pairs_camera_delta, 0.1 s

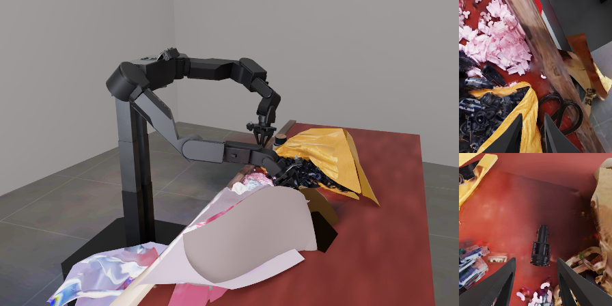R 274 150 1842, 67 75 2, -35 34 -87, 46. L 148 -38 2114, -13 96 23, -65 -26 71, 24. Camera 819, 0 -94 -34

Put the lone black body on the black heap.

R: position x=+9 y=+4 z=-6 rotation rx=-0.9 ry=+0.1 rz=-0.4 grip=+1 | L: position x=+0 y=+0 z=+0 grip=+2
